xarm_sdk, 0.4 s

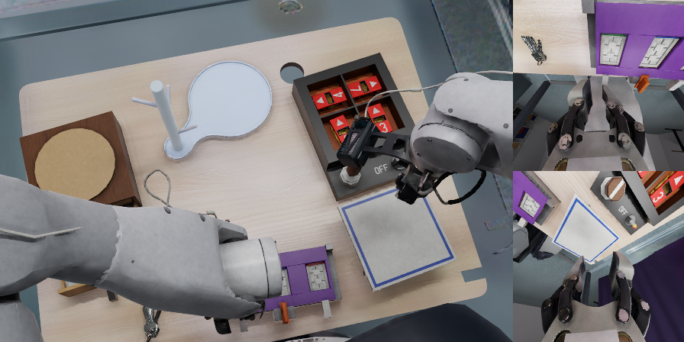R 340 -252 185, 1 0 -100, 77 -64 1, 44. L 208 61 89, -11 9 -99, 0 -100 -9, 17. Camera 128 39 1029, 32 -7 -95, -21 -98 0
right.set_servo_cartesian([339.5, -251.5, 184.6, 179.5, -0.2, 50.1])
right.set_gripper_position(293)
left.set_servo_cartesian([207.5, 60.9, 88.6, -174.9, 6.5, 0.5])
left.set_gripper_position(112)

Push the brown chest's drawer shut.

right.set_servo_cartesian([376.9, -224.2, 163.2, 179.5, -0.2, 50.1])
right.set_gripper_position(298)
left.set_servo_cartesian([218.6, 116.1, 83.1, -172.2, 5.8, 2.3])
left.set_gripper_position(68)
